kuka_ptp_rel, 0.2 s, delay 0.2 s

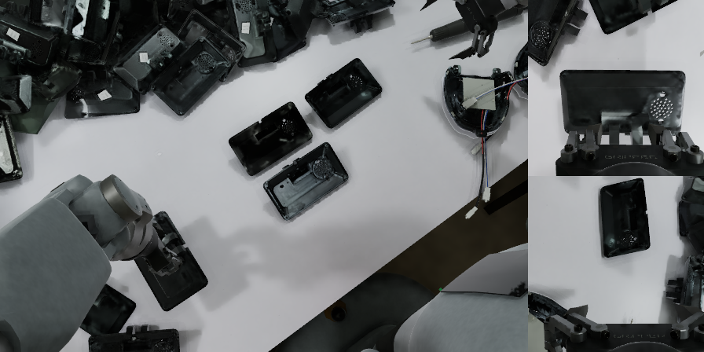R joints -56 16 15 110 -5 -17 -68, 434 -353 143, 33 24 -91, 94 0 34, 102. L joints 114 53 -34 -110 118 -8 -29, 382 263 100, -2 -15 -99, 100 -2 -1, 54. Camera 162 222 947, 27 -18 -95, -57 -82 0

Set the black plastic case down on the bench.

R: PTP_REL {A1 -4.06, A2 -1.32, A3 3.39, A4 0.23, A5 5.96, A6 3.72, A7 2.11}
R: GRIP(101.8)
L: PTP_REL {A1 -0.51, A2 -3.45, A3 -0.29, A4 1.00, A5 -3.66, A6 2.66, A7 -2.61}
L: GRIP(18.4)
